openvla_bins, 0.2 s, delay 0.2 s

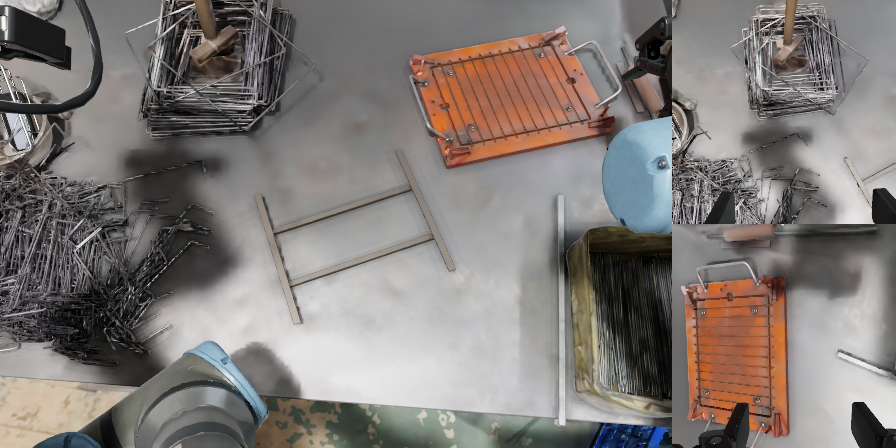R 366 -143 611, 5 4 100, 20 98 -5, 70. L -299 -159 483, 10 -6 99, 99 7 -9, 88. Camera 775, -4 -42 -91

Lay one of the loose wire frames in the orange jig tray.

128 128 128 128 128 128 205 141 108 173 112 128 153 255
